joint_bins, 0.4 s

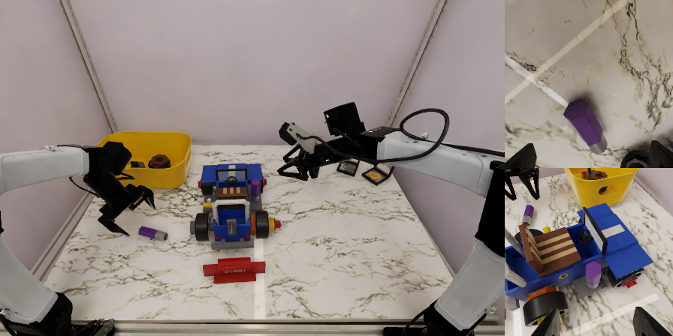R joints 29 98 79 -22 -34 -26, 365 -94 211, 28 79 -54, 94 -33 0, 56. L joints -9 93 62 -53 13 -63, 290 323 67, 8 -23 -97, 81 -56 19, 93. Camera -161 -1 647, 76 0 -65, 0 -100 1

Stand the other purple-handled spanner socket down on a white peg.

128 128 128 128 128 128 151 136 144 137 119 138 104 253
